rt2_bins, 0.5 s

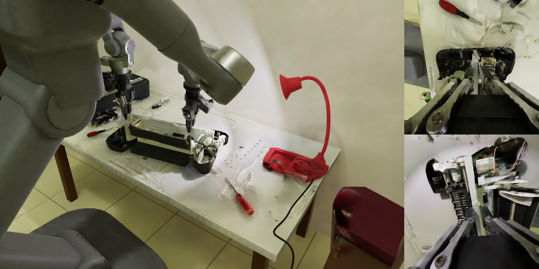R 432 -16 95, -1 11 -99, -96 -28 -3, 16. L 341 253 88, -3 -1 -100, 96 28 -3, 16. Camera -323 -752 716, 64 57 -52, 67 -74 0

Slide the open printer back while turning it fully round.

0 121 127 128 132 129 109 212 142 131 128 128 128 109 212
